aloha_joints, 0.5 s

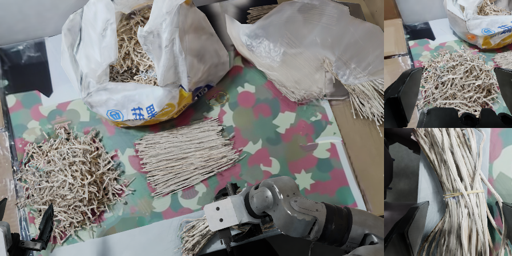R joints -21 -45 46 -36 -8 53 57, 149 -55 20, -5 46 -88, 100 9 -1, 69. L joints 6 27 53 -36 -13 56 -67, 227 268 158, 85 -34 -39, -35 -94 6, 73. Camera 80 22 989, 26 -6 -97, -21 -98 0
[0.104, 0.465, 0.930, -0.630, -0.219, 0.971, -1.164, 0.90, -0.374, -0.790, 0.808, -0.636, -0.135, 0.934, 0.988, 0.85]

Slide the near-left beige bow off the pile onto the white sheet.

[0.245, 0.476, 0.574, -0.819, -0.006, 1.208, -0.956, 0.67, -0.288, -0.988, 0.498, -0.750, 0.031, 0.833, 1.121, 0.85]
